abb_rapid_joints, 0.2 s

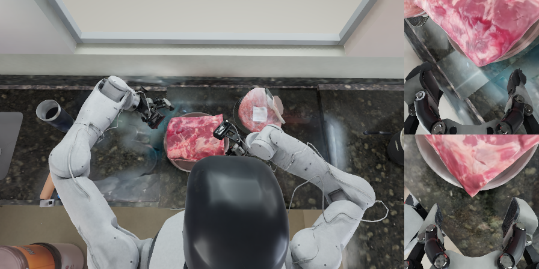R joints -25 -43 27 -116 -13 11 75, 376 -67 157, 16 45 -88, 79 -59 -16, 95. L joints -9 -51 24 -54 107 -29 67, 517 199 167, -6 -67 -74, -60 61 -51, 103. Camera 68 30 1164, 35 1 -94, 1 -100 -1
T_ROB_R: MoveAbsJ [-25.0,-43.5,27.2,-115.7,-13.5,10.7,74.7], vmax, fine, tool0;
T_ROB_R: g_MoveTo 95.1;
T_ROB_L: MoveAbsJ [-9.4,-51.4,23.9,-54.1,106.5,-29.5,67.2], vmax, fine, tool0;
T_ROB_L: g_MoveTo 102.9;

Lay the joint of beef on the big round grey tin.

T_ROB_R: MoveAbsJ [-21.1,-39.7,27.9,-119.5,-9.3,11.9,76.6], vmax, fine, tool0;
T_ROB_R: g_MoveTo 120.1;
T_ROB_L: MoveAbsJ [-12.5,-51.0,24.8,-51.4,108.1,-30.7,71.7], vmax, fine, tool0;
T_ROB_L: g_MoveTo 120.1;
